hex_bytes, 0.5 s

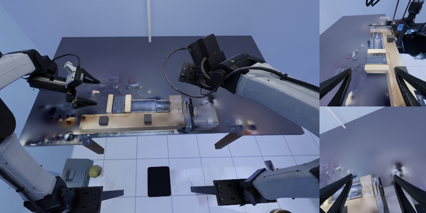R 149 435 371, 1 77 63, 96 17 -22, 91. L -245 481 330, 86 50 9, 8 4 -100, 97. Camera 612, 2 87 49, 100 -2 0

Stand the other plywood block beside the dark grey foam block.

80080080080080080011380E8007AA80A8087F7001
